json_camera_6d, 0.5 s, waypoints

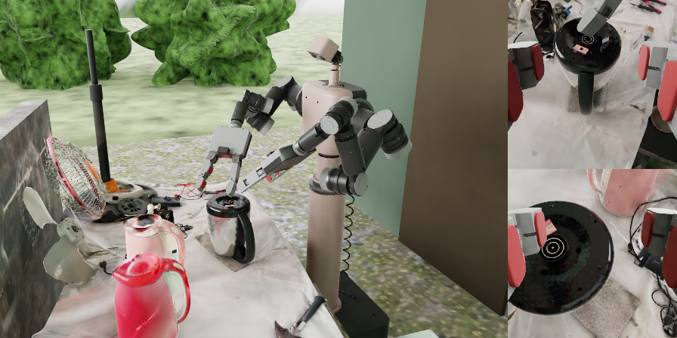R -145 80 1740, -27 89 -37, -92 -13 37, 106. L 6 46 1604, -49 41 77, 77 -22 60, 106. Camera 930, 0 -94 -34
{"right": {"position": [-0.145, 0.080, 1.740], "rotation": [-0.281, -0.438, -0.854, -0.921, -0.125, 0.368], "gripper": 0.106}, "left": {"position": [0.006, 0.046, 1.604], "rotation": [-0.411, -0.888, 0.205, 0.767, -0.216, 0.604], "gripper": 0.106}}

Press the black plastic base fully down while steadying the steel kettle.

{"right": {"position": [-0.131, 0.088, 1.738], "rotation": [-0.267, -0.451, -0.852, -0.924, -0.131, 0.359], "gripper": 0.106}, "left": {"position": [0.007, 0.048, 1.604], "rotation": [-0.413, -0.887, 0.209, 0.767, -0.214, 0.605], "gripper": 0.106}}
